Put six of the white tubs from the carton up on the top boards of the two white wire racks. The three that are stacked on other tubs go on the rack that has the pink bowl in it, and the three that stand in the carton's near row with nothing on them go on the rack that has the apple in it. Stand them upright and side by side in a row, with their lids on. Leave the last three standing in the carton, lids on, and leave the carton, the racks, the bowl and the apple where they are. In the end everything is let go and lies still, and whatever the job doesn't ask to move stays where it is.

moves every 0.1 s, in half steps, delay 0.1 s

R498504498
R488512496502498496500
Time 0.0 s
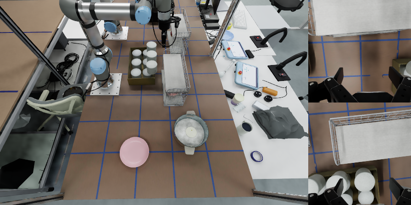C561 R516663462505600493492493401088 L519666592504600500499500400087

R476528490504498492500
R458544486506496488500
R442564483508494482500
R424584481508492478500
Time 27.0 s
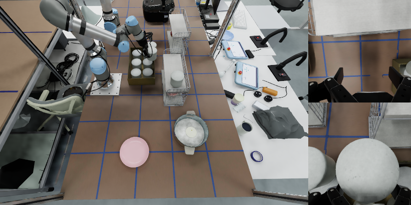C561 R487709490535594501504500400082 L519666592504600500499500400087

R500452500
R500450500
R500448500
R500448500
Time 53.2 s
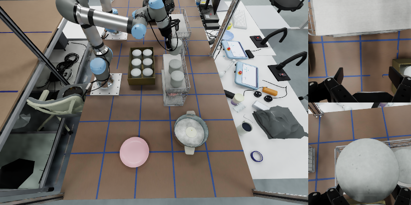C561 R531670463537593497493500400082 L519666592504600500499500400087

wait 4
R498510500
R498522500
R498534500
R498544500
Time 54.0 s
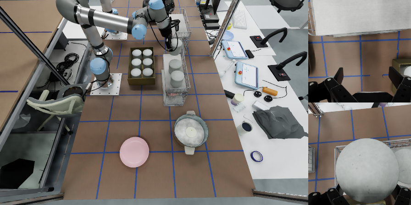C561 R531672463537593497493500400082 L519666592504600500499500400087

R498548500
R498550500
R498550500
R498544500
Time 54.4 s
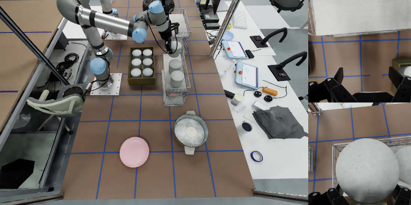C561 R531677463537593497493500400082 L519666592504600500499500400087

R498542500
R500538498
R500536498
R500534498
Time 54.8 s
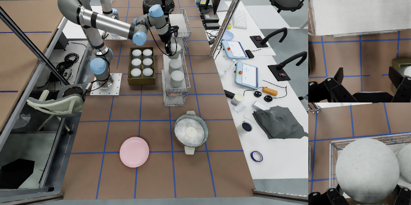C561 R531682463537593497493500400082 L519666592504600500499500400087

R498530498
R498528498
R498526498
R498524500
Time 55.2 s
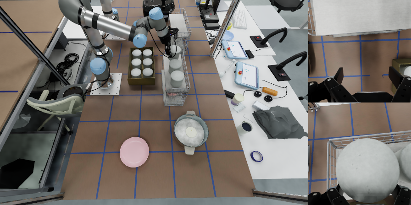C561 R531685463537593497493500400082 L519666592504600500499500400087

R500522500
R500520500
R500518498
R498516498
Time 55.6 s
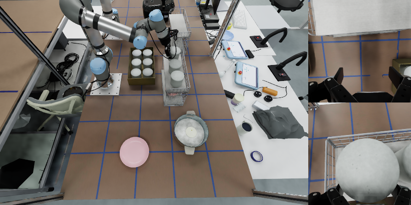C561 R531688463537593497493500400082 L519666592504600500499500400087

R498514498
R498514498
R498512498
R498512498
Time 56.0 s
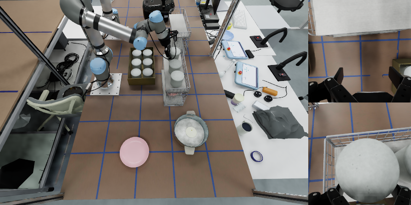C561 R531689463537593497493500400082 L519666592504600500499500400087

R500510498
R500510498
R500510498
R500510498
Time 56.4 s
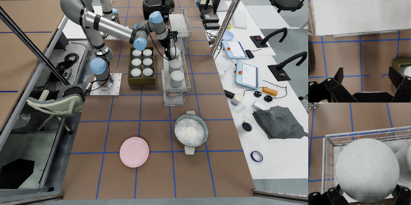C561 R531690463537593497493500400082 L519666592504600500499500400087

R498510498
R498510500
R498510500
R498510500
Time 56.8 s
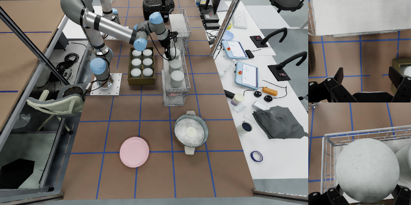C561 R531691463537593497493500400082 L519666592504600500499500400087

R500508498
R500508498
R500506498
R498504498
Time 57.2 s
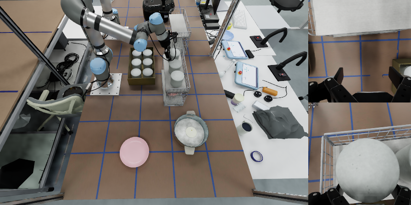C561 R531692463537593497493500400082 L519666592504600500499500400087

hold
hold
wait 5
R500498500500500498514
R500498502500500498505
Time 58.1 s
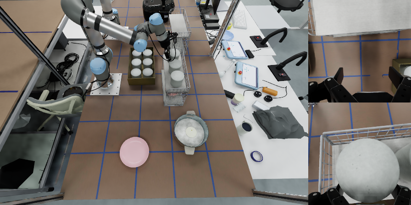C561 R531692463537593497493500400082 L519666592504600500499500400087

R500498502500500498505
R502498502500500500505
R502500502500500500505
hold
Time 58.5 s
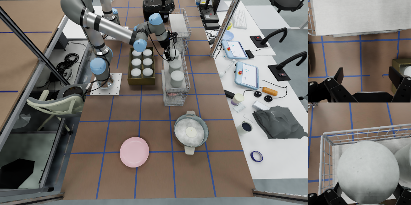C561 R531692463538593497493500400087 L519666592504600500499500400087

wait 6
R488498500
R478496500
R474484500
R474472500
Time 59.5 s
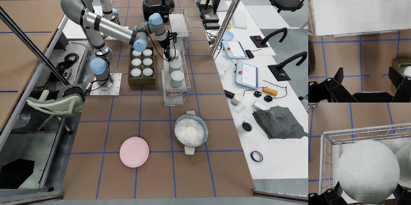C561 R530692463537593497493500400087 L519666592504600500499500400087

R476464500
R480458500
R484456500
R484452500
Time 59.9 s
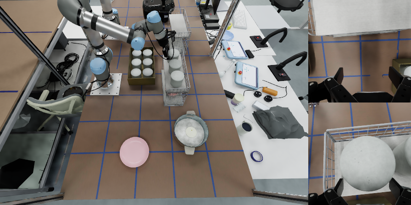C561 R527688463537593497493500400087 L519666592504600500499500400087

R486452500
R484450500
R484450500
R486452498
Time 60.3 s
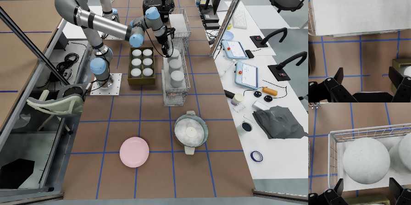C561 R525683463537593497493500400087 L519666592504600500499500400087

R490464498
R492476498
R496484498
R498490500
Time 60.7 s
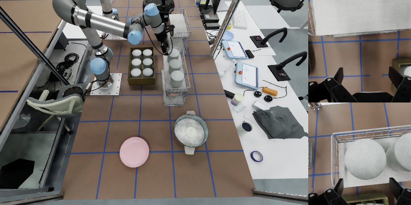C561 R524679463537593497493499400087 L519666592504600500499500400087

R498494500
R500496500
hold
hold
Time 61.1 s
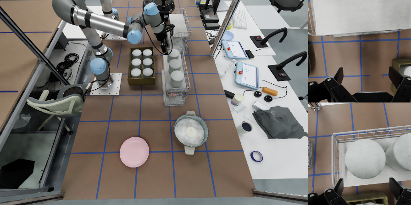C561 R524679463537593497493499400087 L519666592504600500499500400087

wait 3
R502498484
R503492446
R501484392500500502500
R496474334
R485466286
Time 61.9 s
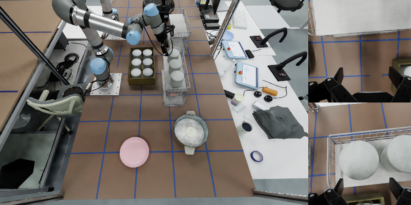C561 R524677455537593497493500400087 L519666592504600500499500400087

R473460260
R459458258
R453460283
R456468331500500498500
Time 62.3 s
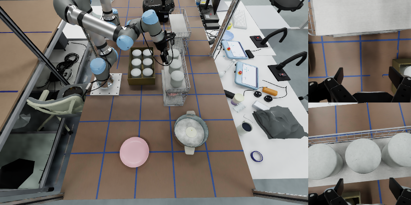C561 R521672427537593497493499400087 L519666592504600500499500400087

R467478386
R479486434
R488494466
R494496484
